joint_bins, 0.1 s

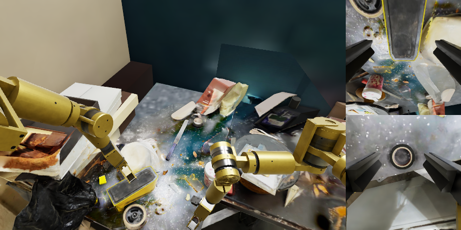R joints -15 87 7 -84 69 88 40, 300 -56 37, 9 14 -99, 82 -58 0, 66. L joints -67 109 -113 114 -20 24 -155, 416 206 167, 16 -21 -97, 80 60 0, 89. Camera -28 28 879, 75 2 -66, 3 -100 0

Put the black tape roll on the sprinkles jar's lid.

126 128 127 129 127 126 127 188 128 128 128 128 128 128 128 255
